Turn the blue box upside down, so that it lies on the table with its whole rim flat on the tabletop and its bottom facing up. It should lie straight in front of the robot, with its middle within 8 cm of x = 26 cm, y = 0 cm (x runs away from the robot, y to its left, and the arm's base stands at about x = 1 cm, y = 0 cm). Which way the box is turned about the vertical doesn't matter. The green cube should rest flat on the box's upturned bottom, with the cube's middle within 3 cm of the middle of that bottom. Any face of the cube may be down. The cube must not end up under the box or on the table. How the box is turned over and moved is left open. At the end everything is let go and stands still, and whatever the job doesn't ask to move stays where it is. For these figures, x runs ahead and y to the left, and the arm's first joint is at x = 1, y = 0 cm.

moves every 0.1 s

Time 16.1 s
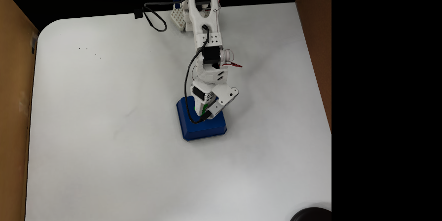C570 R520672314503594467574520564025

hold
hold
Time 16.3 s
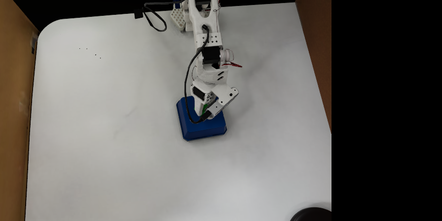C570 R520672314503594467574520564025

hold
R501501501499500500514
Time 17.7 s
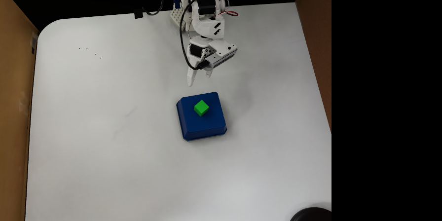C570 R519658327506583444575533557049

R502498499
R501498499
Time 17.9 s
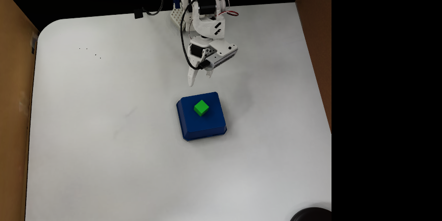C570 R519658327506583444575534557049

hold
hold
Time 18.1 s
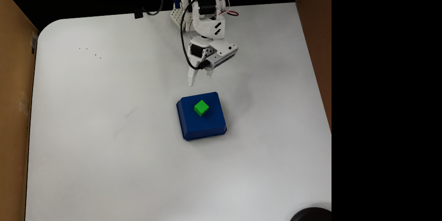C570 R519658327506582444575534557049

hold
hold
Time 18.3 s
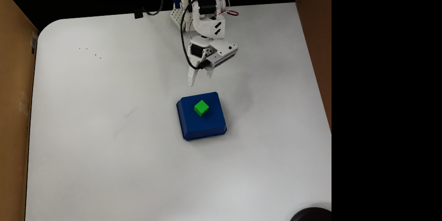C570 R519658327506582444574534557049

hold
hold
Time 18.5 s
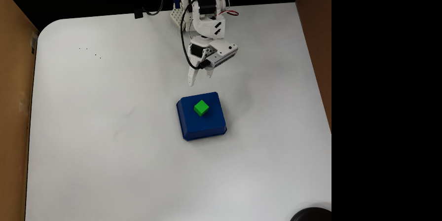C570 R519658327506582443574534557049

hold
hold
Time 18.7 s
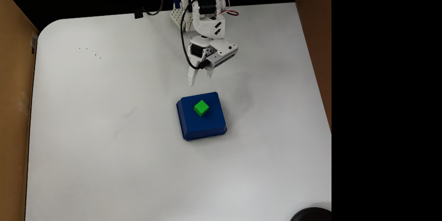C570 R519658327506582443574534557049

hold
hold
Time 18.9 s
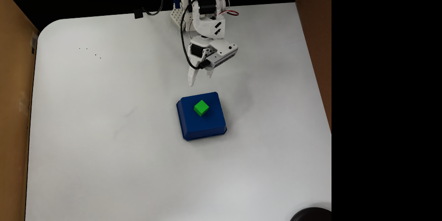C570 R519658327506582443574534557049

hold
hold
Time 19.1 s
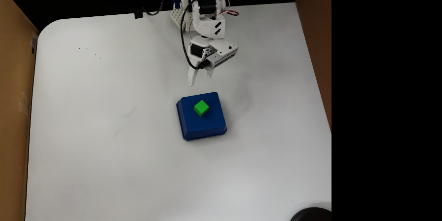C570 R519658327506582443574534557049

done
